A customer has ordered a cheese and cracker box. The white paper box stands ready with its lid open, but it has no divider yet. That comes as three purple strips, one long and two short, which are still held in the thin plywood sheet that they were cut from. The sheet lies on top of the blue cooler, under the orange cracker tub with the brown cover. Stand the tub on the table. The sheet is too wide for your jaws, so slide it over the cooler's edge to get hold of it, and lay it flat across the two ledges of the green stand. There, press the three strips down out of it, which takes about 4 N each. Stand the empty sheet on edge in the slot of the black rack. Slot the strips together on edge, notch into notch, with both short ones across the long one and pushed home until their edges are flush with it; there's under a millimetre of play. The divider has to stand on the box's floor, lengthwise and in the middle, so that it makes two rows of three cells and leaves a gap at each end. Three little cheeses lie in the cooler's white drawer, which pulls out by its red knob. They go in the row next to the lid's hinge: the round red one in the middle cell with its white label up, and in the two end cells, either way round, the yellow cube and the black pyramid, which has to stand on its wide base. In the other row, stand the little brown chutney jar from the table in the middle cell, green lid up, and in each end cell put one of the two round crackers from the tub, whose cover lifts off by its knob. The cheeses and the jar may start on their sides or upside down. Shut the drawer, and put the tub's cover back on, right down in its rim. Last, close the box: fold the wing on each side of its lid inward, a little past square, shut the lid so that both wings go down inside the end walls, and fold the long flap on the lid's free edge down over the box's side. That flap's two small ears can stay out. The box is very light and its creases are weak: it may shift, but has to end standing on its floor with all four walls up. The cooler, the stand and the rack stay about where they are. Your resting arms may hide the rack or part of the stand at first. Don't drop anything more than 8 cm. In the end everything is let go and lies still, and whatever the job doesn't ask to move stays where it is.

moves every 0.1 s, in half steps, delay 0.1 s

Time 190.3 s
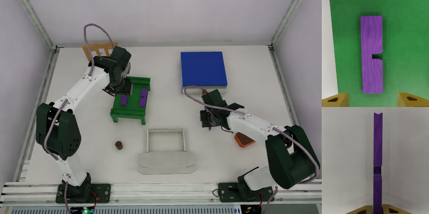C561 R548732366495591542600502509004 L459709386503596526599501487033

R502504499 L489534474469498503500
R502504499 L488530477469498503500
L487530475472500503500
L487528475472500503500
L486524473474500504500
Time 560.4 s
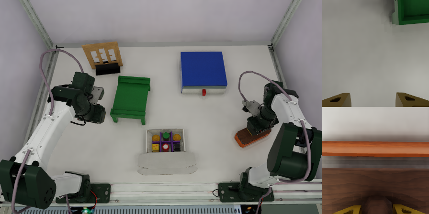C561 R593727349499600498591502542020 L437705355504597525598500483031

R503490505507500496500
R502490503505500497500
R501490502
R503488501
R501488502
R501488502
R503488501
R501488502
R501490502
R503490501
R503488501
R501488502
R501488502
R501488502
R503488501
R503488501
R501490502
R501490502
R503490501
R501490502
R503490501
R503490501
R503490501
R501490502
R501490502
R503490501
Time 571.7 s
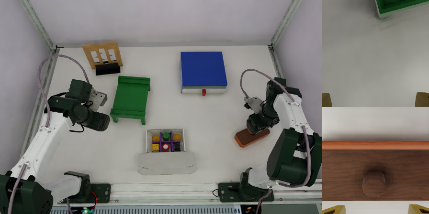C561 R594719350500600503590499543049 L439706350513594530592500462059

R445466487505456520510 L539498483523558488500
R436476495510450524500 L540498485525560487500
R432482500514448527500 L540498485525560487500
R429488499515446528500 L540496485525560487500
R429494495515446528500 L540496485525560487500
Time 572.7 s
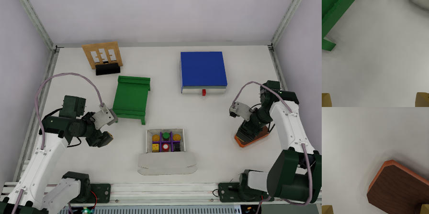C561 R575715344476597506551507585059 L449708342543585531550506414059

R429490492523446530500 L540494477527562486500
R430490494524446532500 L542494476528562485500
R431488491526446531500 L541494475527562483500
R431486491527448533500 L540494473527562483500
R431486491529448531500 L540494473525562484500
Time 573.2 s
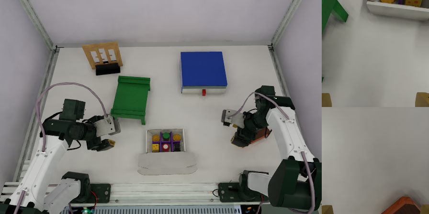C561 R565715340461592506522503597059 L454708338557578525519517403059

R433484490532448532500 L541498468523562484500
R433482490533450534500 L540500466520562483500
R434482489533450534500 L541502460518562484500
R434480489533450534500 L539504457516562483500
R436478488534450536500 L540504454516562483500
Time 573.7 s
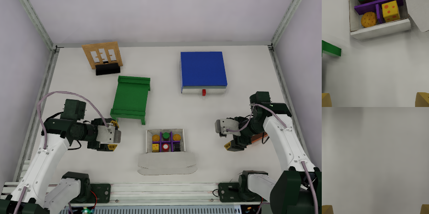C561 R556714336448585504494491599059 L459707335567572516487533406059

R438478487534452536500 L542506450516562483500
R440476483535452537500 L543508448514562484500
R439476481530460538500 L548518444513560483500
R440476479526466538500 L550530443511560484500
R433492476525466536500 L553550448507544484500
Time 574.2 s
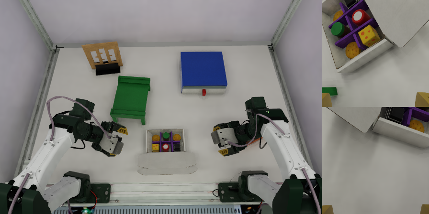C561 R547712330435576501472474592059 L466711328572569497457541420059

R431504477527466535500 L553556465505528485500
R442504486523474530500 L542542481503514486500
R450510498523480526500 L541524491502506487500
R455512507523486521500 L539514495500500488500
R458518505519486519500 L537516487496500490500
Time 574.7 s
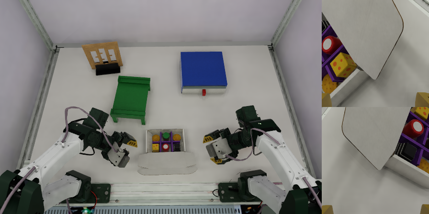C561 R540717325428570497459462583059 L473720323573567490448546428059

R463514509515492517500 L528516488496498493500
R464506510512496516500 L520506495497496495500
R465500508509498515500 L512502497498496497500
R466496507507500515500 L506498499
R469496507505502511500 L504500495
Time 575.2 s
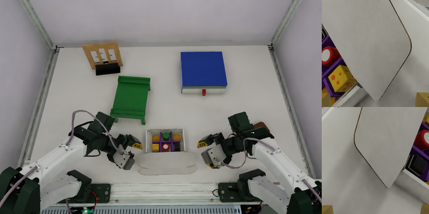C561 R536722323427568497457457579059 L476722323575566490449547428059

R474498507504502510500 L503502493
R475498506504502510500 L503502493
R479500508503502508500 L502502492
R483496511504502507500 L502502492
R486494511504502507500 L502502492
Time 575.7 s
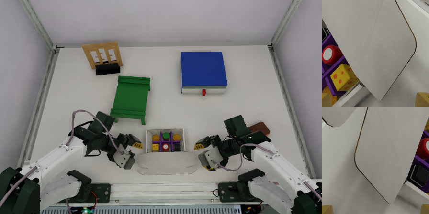C561 R533723322425567497458456579059 L476722323575566490449547427059

R489494512504502507500 L502502492
R489494509504500507500 L502502492
R489494509504500507500 L502502492
R491492508504500507500 L503500493
R490494506504500507500 L502498496
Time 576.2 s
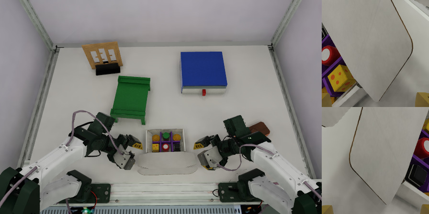C561 R533723322425566498458456580059 L476723322575566490449546427059

R490494506503500505500
R490494506503500505500
R489492509503500505500
R489492509504500507500
R489492509504500507500
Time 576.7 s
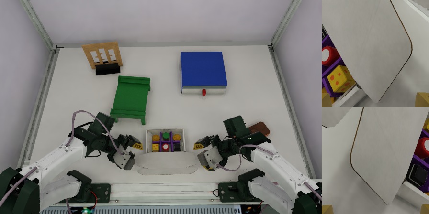C561 R533723322425566498458456580059 L476723322575566490450546427059

R489492509504498507500
R491492508504498507500
R491492508504498507500
R491492508504498507500
R491492508504498507500
R491492508504498507500
R490492506501498506500
R492494505501498506500
R492494503
R493494500
R493494500
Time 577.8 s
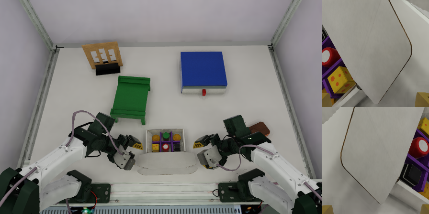C561 R532723324425566500459453578059 L477722322575565489450546427059

R494494499
R494494499
R493494497
R493494497
R493494497
R494494499
R493494497
R493494497
R493494497
R493494497
R494494499
R494494499
R496496498
R496496498
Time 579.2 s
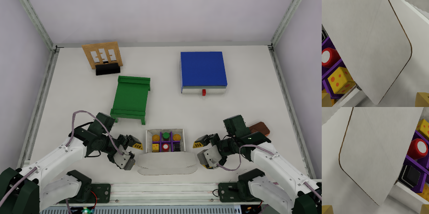C561 R532723323424565499459453578059 L477722322575565489450546427059

R497496499
R479502501 L515508498
R463508502 L530514495
R454504505 L540508504
R456500516500506500500 L540498520
R469484533502510499500 L529486539504490502500
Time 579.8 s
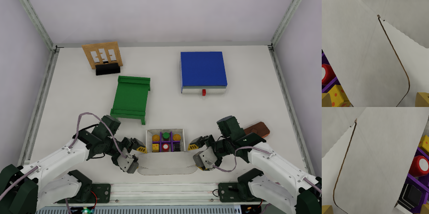C561 R526723321423563494456454577059 L482723319576564485447545428059

R481472542503512498500 L519470549506490501500
R484462550505512497500 L519458557508492502500
R481452549506508499500 L520456551508494502500
R480462540503508498500 L516468542503494505500
R481472530502506496500 L514478534500494507500
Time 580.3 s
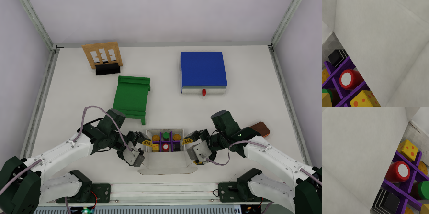C561 R521718327422563496458453578059 L487717324577562487449548429059

R482482520501506494500 L514486527500494507500
R481484519501506494500 L515490524500494507500
R482484520502506496500 L514492522503494508500
R488486522503506498500 L511494521503494508500
R490486522506506499500 L508494524504494507500
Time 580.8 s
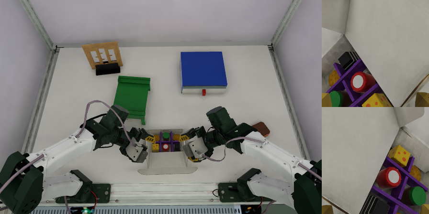C561 R519717328423564494458456579059 L489716326577563486449546427059

R492486521506506499500 L504496521503494505500
R492486521509506499500 L504496521505494504500
R494486520509506499500 L504496521505494504500
R494486520509506499500 L504496521506494506500
R494486520507504500500 L504496521506496506500
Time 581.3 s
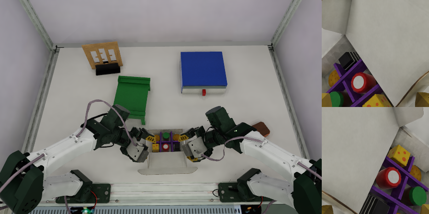C561 R518717328423564495458457580059 L489716326577563486450545426059

R494486520507504500500 L502496522506496506500
R494484520507504500500 L502494522508496505500
R494484520507504500500 L502494522507496503500
R494484520507504500500 L502494522507496503500
R494484520507504500500 L502496522508496505500
R494484520507504500500 L504494521508496505500
R496488517507504500500 L502494522508496505500
R499496510 L502494522507496503500
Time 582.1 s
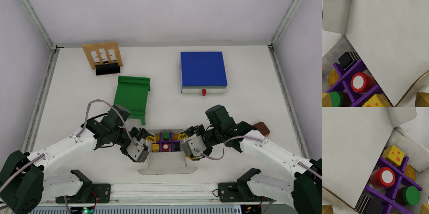C561 R518715329423564497459454579059 L489716326576563486449545426059

R501500506 L502494522507496503500
R500500504 L502494522507496503500
L503496520507496503500
L504494521507496503500
L503496520505496504500
L503496520505496504500
L502496518505496504500
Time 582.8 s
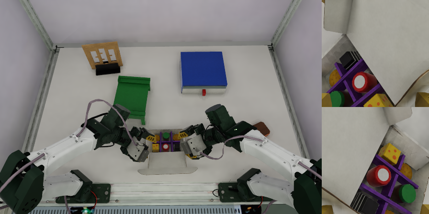C561 R518715330423564498459454579059 L489716326576563486450545426059

L501496516505496504500
L501496516505496504500
L501496516505496504500
L501496516505496504500
L501496516505496504500
L500498512
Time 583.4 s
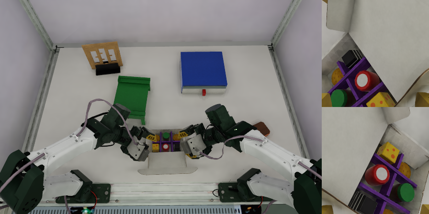C561 R518715330423564498459454579059 L490715328576564488450547427059

L499504506
L497506502
L497504499
L497504499
hold
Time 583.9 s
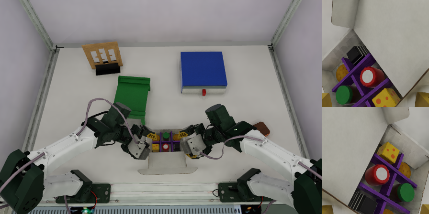C561 R518715330423564498460454579059 L490715328576565490450547427059

hold
hold
hold
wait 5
R522496501 L477494500
R546490502 L453488501
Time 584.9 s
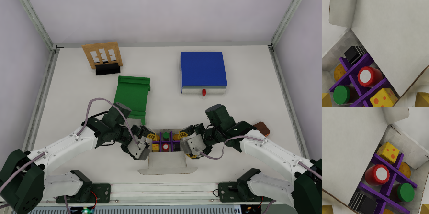C561 R518715330423564498460454579059 L489715328575565489450545426059

R567464501494506499495 L430464505498492501495
R576440493488510500495 L424438502496488500495
R550432478482518504490 L448440497490480499492
R526444463474526504490 L470460490482472502492
R505464452465534505490 L489488486473466505492
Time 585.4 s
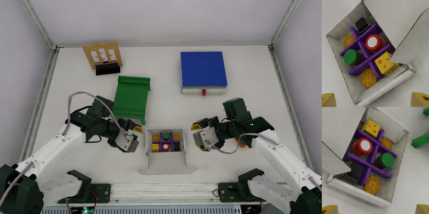C561 R529705334423563510471452583047 L478708333574567499459544420048

R496472460460542504490 L495496496470456509495
R494478471461548501490 L500500504471450511500
R495484480461554501490 L502498511474446511500
R493486485462558500490 L503496520477444509500
R494484490465562501490 L504494526481442507500
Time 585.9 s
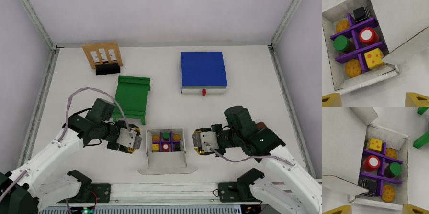C561 R526699325424563515492468594029 L477709331567574504479523405044

R492484495468564501490 L507490531484442508500
R491482501472568501490 L508486532485440507500
R489478505475570501490 L510482536487440506500
R487476506476570503491 L509486537487440506500
R490480506477572505493 L508490535485440507500
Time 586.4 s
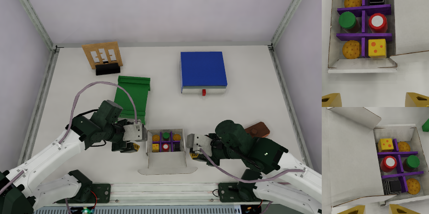C561 R522697318430567523518486597010 L478709333557581513509510401044

R489488505478574502495 L507492534485440509500
R489496502477574500495 L506492532485440509500
R488498500478574499500 L502494529483440511500
R489498502479576501500 L498498527481440512500
R488496500479574501500 L498500523481440512500
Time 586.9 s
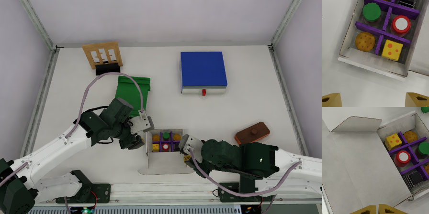C561 R517696311439573532548502588000 L480709338545587520540500409044

R489496497482574502500 L498500523481440512500
R488496496482572502505 L498500520481440512500
R490498492484570501500 L497500521481440512500
R492500491484568501500 L495500519482442513500
R491498489486566500500 L494502518481442514500
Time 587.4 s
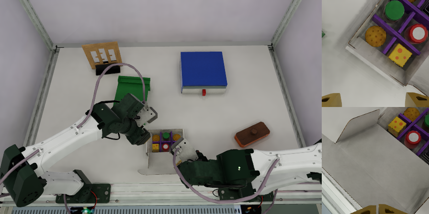C561 R511696305453579539576514564000 L481709341532593520568493427044

R493500488486564500500 L495502515481442514500
R494504487486564497500 L494504513481442514500
R496506486486562497500 L493504511481444514500
R496514486487562494500 L490504511482444516500
R495522484487560494500 L490504511480444517500
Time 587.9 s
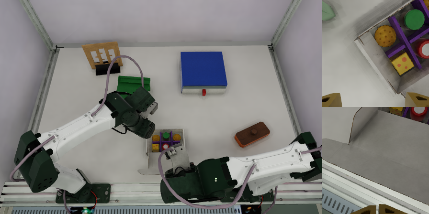C561 R504697298465585540592523531000 L482709344519597515588490454044

R498548485489554493500 L492506510480444517500
R502570485488548491500 L492510510480444517500
R509588492492534491500 L488518507478446518500
R512600500496522490500 L488522507479448520500
R514586503501512490500 L488520503484460517500
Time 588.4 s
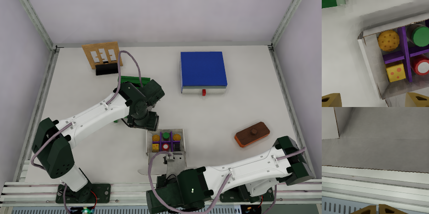C561 R502707295476589540597525504000 L485710346508599506598493484044

R508580502502506492500 L489530502489466512500
R502572503504502495500 L488538500492474510500
R506572506505500492500 L492544503492478510500
R509564506505500492500 L494546501494482509500
R508544505505500492500 L494548501495488508500
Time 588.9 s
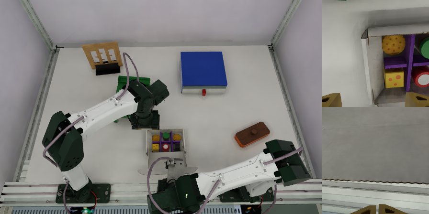C561 R502719295477589539597525501000 L485715347503600501600497499044

R509530506505500492500 L496544500498492504500
R511522507505500490500 L496542500498494504500
R516524507506500487500 L497540502
R519524507506500487500 L498540501
R520522509506500487500 L497540499
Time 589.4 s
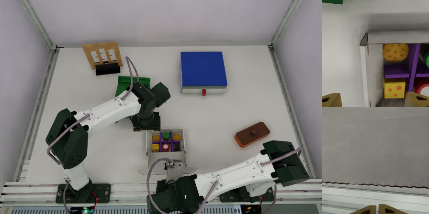C561 R501720295475589539596527501000 L486719347502600501600498502044

R520522509506498487500 L496540498
R520522509506498487500 L496536498
R520522509506498487500 L495530496
R521522508506498487500 L493524497
R522522510507498484500 L492522495
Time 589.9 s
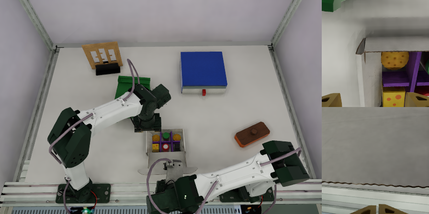C561 R501720295474588539596528501000 L486722348502600501600498502044

R522522510507498484500 L492522495
R522522510507498484500 L491522494
R522522510507498484500 L491522494
R522522510507498484500 L491522494
R522522510507498484500 L491522494
R521520508506500487500 L490522495
R520514509505500490500 L490522495
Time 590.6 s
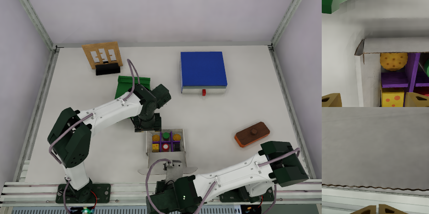C561 R501721295477589539597525501000 L486722348503600501600497502044

R516506507505500492500 L490522495
R513504506505500492500 L491522494
R511502507503500493500 L491522494
R511502507503500493500 L491518494
R511502507504500495500 L496510498
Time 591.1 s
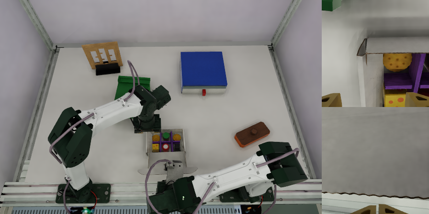C561 R502722295478589540597524501000 L485724347501600500600499503044

R510502505504500495500
R510502505504500495500
R510502505504500495500
R510502505504500495500
R510502505504500495500
R510502505504500495500
R509502506
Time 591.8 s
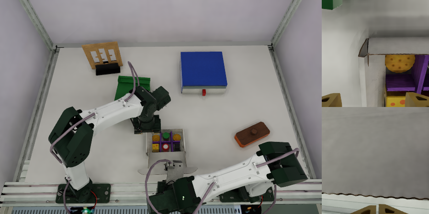C561 R503722295479589540597523501000 L485725347501600500600499503044

R505500504
R502500503
hold
R499498503
R499498503
R499498503 L498504501502500499500
R499498503 L499508503
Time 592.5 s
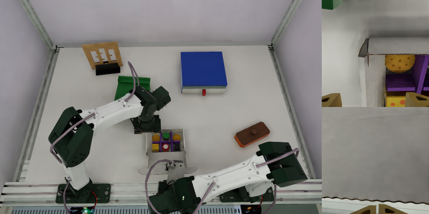C561 R504723295480589540598521501000 L485725347501600500600499503044

R499498503 L501510502
R498498504 L504510502505502497500
L502516503
L502520503
L504520507
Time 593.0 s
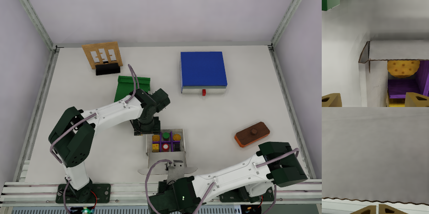C561 R504723295480589541598521501000 L485728346501600500600499503044

L505520508
L503524505
L501524506
L503518505
L501514506
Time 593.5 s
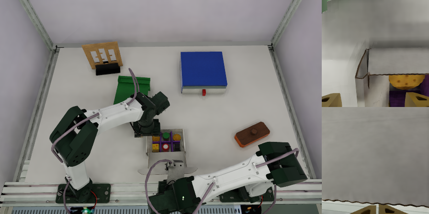C561 R504722296480589541598521502000 L485733347502600500600498503044

L499512503500500500500
L498512501
L497514499
L496514498
L496514498499502503500
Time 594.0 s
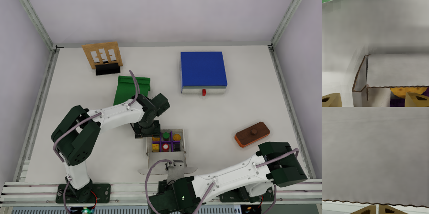C561 R504722296480589541598521502000 L485735346501600500600499503044

L500508500
L501504502
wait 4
L499498503
L499498503502500499495
L498498501502500499495
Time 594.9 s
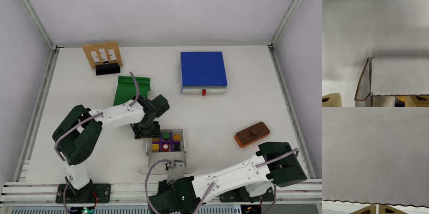C561 R504722296480589541598521502000 L484737346500600500600500503042

L500498500502500499495
L500498500500500500495
L499498498500500500495
L497498499500500500495
L497498499500502500495
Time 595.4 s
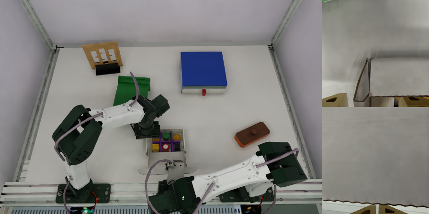C561 R504722296480589541598521502000 L485737346501600500600499503034

L499498498500500500495
L499498498500500500495
L499498498500500500495
L497498499500500500495
L499498498500500500495
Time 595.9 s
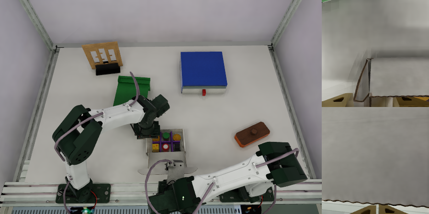C561 R504722296480589541598521502000 L485737346501600500600499503025

L499498498500502500495
L499498498500502500495
L497498499500500500495
L497498499500500500495
L497498499500500500495
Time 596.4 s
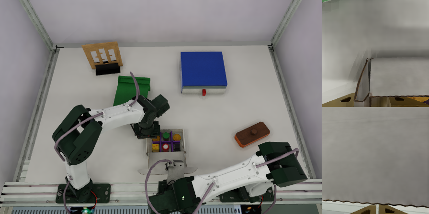C561 R504722296480589541598521502000 L485737346501600500600499503016

L499498498500500500495
L499498498500500500495
L499498498500500500495
L497498499500500500495
L499498498500502500495
